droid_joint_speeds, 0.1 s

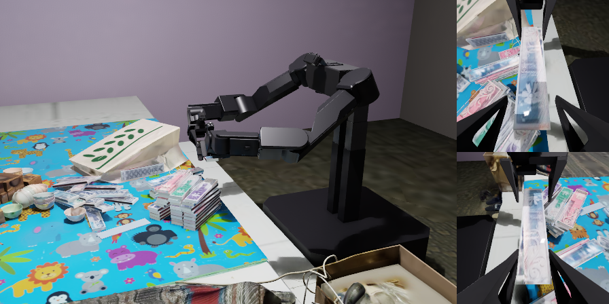R joints -53 27 37 -54 -56 75 50, 530 -131 193, 7 79 -60, 100 -8 0, 48. L joints 62 -13 -49 45 51 -73 -49, 541 11 190, -5 -71 -71, -100 8 -1, 80. Camera 1076 1686 853, -32 -88 -34, -94 34 0

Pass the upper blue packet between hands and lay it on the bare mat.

[0.00, 0.00, 0.00, 0.00, 0.00, 0.00, 0.00, 0.65, -0.03, -0.01, -0.01, 0.04, 0.02, 0.04, -0.02, 0.60]
